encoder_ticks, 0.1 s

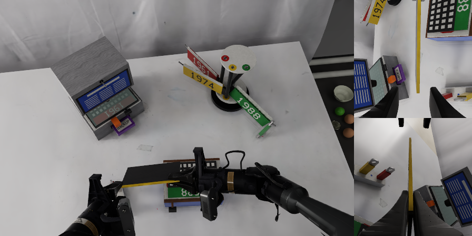R joints 29 85 -35 -71 -49 -2, 230 5 206, 24 93 -29, 70 4 71, 4. L joints -48 49 -37 24 39 34, 205 139 230, 67 -35 -65, -71 -3 -71, 33. Camera 3 7 944, 47 -3 -88, -11 -99 -2
2378,3018,1653,1239,1491,2020,4,1505,2606,1624,2319,2487,2436,33

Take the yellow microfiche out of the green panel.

2378,3019,1652,1239,1491,2020,0,1505,2606,1624,2319,2487,2436,34
